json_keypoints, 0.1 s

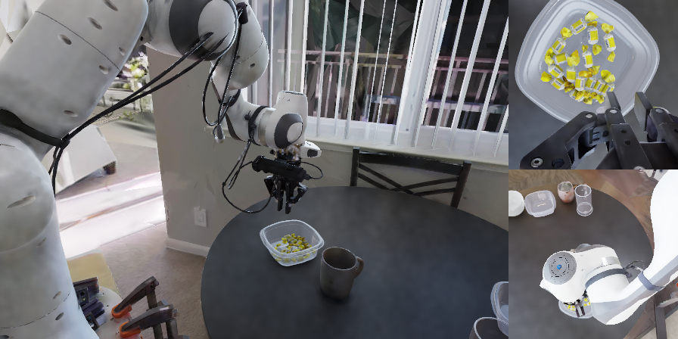R 630 183 136, -2 0 -100, -40 92 0, 22. Camera 55 -484 660, 52 75 -42, 83 -56 2
{"arm": {"points": [631.9, 183.2, 256.1, 638.4, 163.5, 136.1, 621.6, 201.8, 136.2]}}

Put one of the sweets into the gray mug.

{"arm": {"points": [617.1, 177.2, 224.8, 625.4, 157.7, 104.9, 608.5, 195.5, 104.8]}}
